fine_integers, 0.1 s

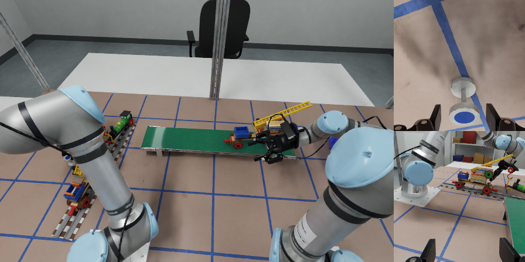R 404 -147 221, -21 93 -31, 97 25 8, 72. L 440 720 54, -44 16 -89, -33 -94 0, 56. Camera -110 57 897, 67 3 -74, 6 -100 1
40354,-14693,22145,-11860,-16177,-9515,7223,43990,72038,5377,-29297,5031,7205,5561

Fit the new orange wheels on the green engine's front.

40362,-14720,22140,-11860,-16179,-9514,7208,43683,72089,5048,-29286,5037,7311,1557
